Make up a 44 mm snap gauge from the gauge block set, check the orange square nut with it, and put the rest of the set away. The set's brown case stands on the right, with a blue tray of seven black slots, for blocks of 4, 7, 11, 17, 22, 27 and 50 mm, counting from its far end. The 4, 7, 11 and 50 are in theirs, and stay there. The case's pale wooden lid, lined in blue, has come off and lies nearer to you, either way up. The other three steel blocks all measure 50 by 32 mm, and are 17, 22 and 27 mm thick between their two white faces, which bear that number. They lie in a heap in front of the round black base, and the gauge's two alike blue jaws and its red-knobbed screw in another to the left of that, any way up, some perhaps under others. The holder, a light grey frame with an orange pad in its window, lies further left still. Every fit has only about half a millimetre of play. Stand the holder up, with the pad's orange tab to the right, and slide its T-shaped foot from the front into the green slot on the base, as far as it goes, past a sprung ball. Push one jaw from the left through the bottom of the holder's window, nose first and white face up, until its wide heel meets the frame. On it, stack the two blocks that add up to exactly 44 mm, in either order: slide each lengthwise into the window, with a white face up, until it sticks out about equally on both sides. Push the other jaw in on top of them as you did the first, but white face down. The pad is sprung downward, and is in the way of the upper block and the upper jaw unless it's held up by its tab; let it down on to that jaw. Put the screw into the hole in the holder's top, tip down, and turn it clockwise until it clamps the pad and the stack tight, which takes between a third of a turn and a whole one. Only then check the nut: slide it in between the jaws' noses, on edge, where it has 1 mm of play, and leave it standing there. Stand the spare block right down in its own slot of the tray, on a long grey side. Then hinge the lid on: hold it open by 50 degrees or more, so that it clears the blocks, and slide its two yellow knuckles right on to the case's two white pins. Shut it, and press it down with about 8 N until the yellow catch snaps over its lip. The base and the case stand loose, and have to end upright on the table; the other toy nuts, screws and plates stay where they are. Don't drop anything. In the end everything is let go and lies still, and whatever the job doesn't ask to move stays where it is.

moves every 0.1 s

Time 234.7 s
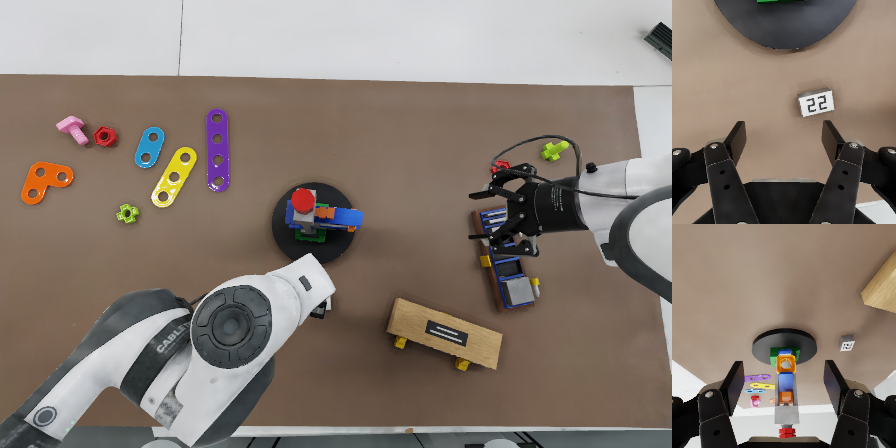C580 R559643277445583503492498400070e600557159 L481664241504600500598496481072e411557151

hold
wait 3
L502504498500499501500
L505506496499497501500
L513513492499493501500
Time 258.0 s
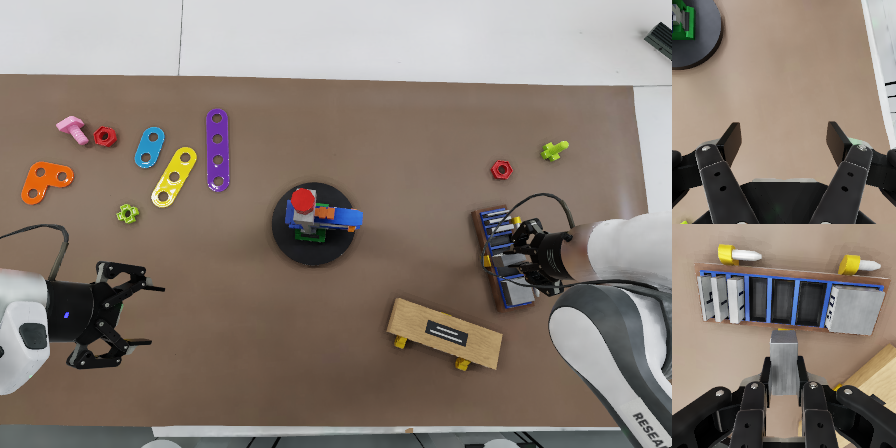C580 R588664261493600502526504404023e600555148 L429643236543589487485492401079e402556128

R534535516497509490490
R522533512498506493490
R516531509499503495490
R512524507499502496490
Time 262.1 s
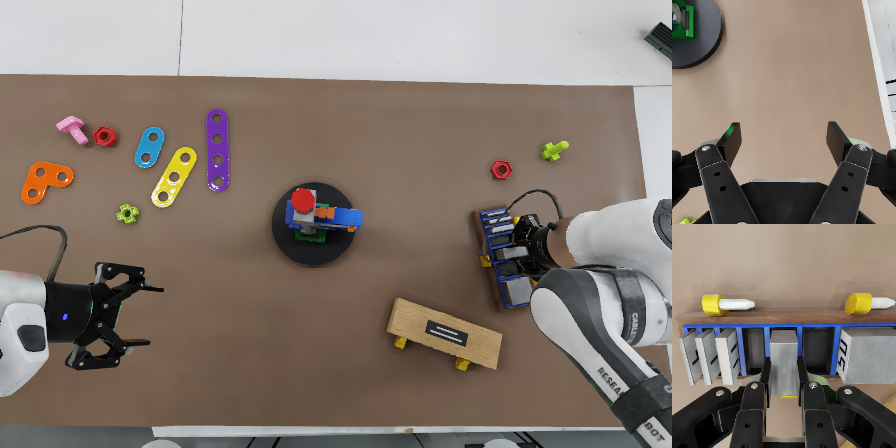C580 R596677264500600500519500402023e601557158 L429643236542590487485493401079e402556127

R500508499
R500507500
R500506502
R500505503
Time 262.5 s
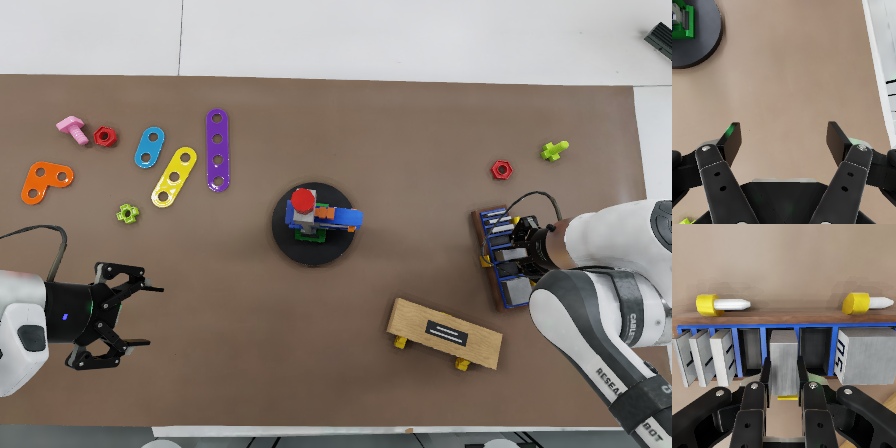C580 R596677263500600499519499402023e601557158 L429643236542590487485493401079e402556127

R500505503
R499505503
R499505503
R499504503
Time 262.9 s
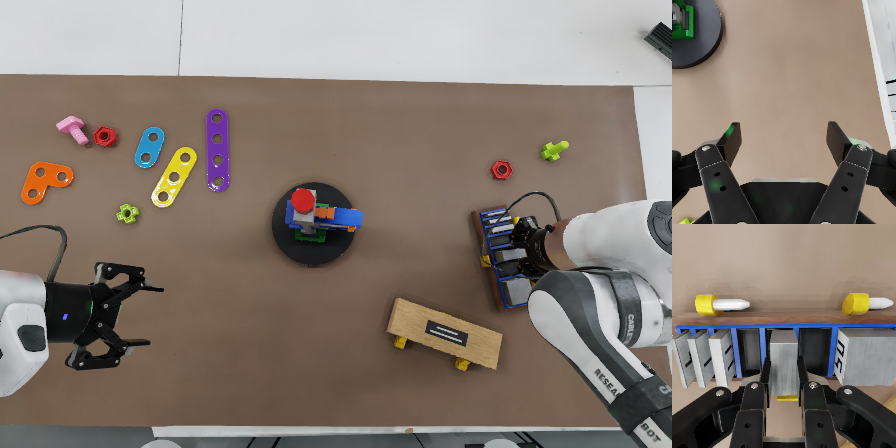C580 R596678263501600500519499402022e601557158 L429643236542590487485493401079e402556127

R500504503
R500503503
R500502502
R500502502
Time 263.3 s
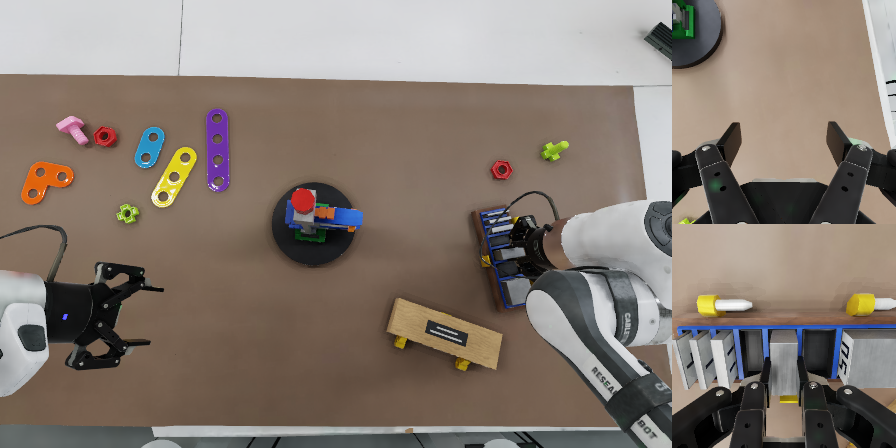C580 R595678264501600500519500402023e601557159 L429643236542590487485493401079e402556127

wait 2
R500502500
R500503500
R500505500
R500507500
R501509500
R501511500
R501511499
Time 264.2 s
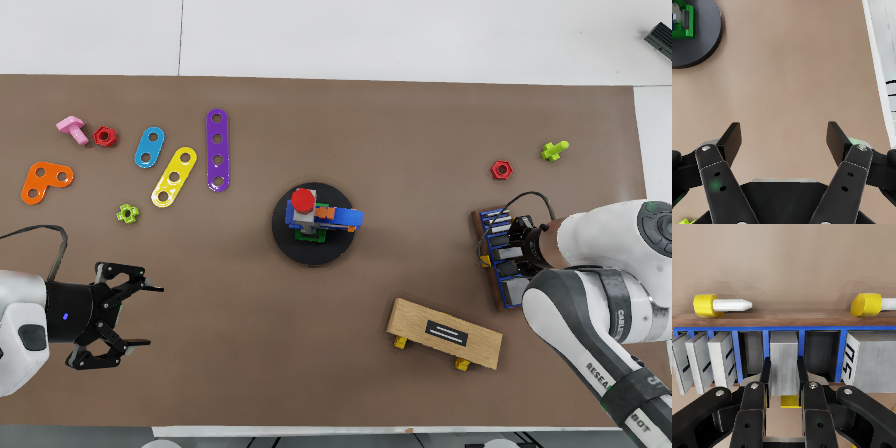C580 R595680264501600500520500402023e601557160 L429643236542590487485493401079e402556127

R501508499
R502506499
R502506499
R502506499
R502506499
R502506499
R502506499
R502506499
R502506499
R502506499
R501504499500500500540
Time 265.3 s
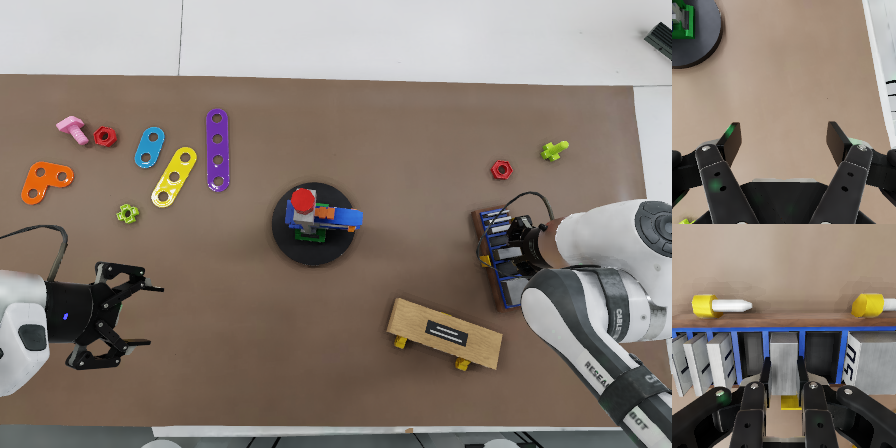C580 R595681264501600500520500402023e601557160 L429643236542590487485493401079e402556127

R500501499500500500540
R500500499500500500540
R500499499499500500540
R500497499499500500531
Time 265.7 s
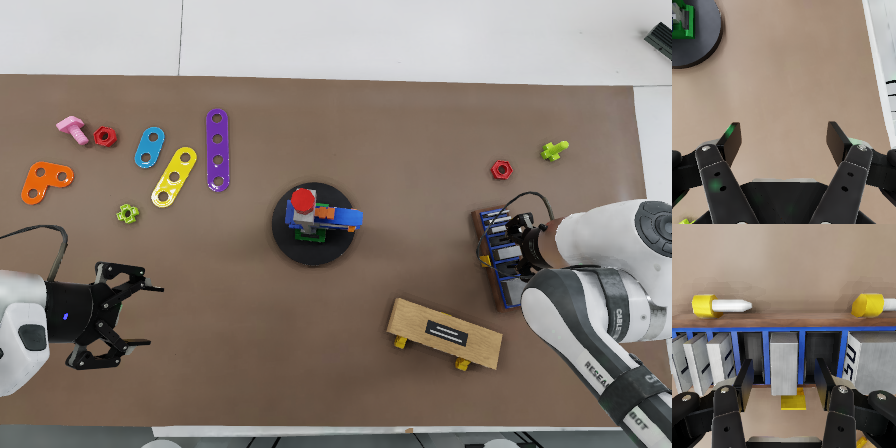C580 R595681264501600500520500402061e601557160 L429643236542590487485493401079e402556127

R500495499499500500519
R500488499499500500508
R500483498
R497477493499501500500
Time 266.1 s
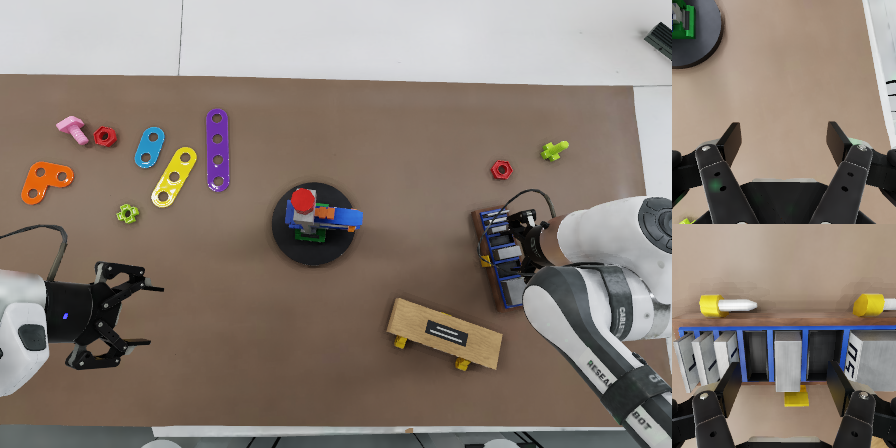C580 R595679265501600500520500402075e601557160 L429643236542590487485493401079e402556127

R494472487499503500500
R487471474498507500500
R480472462497510501500
R471478446496515501500
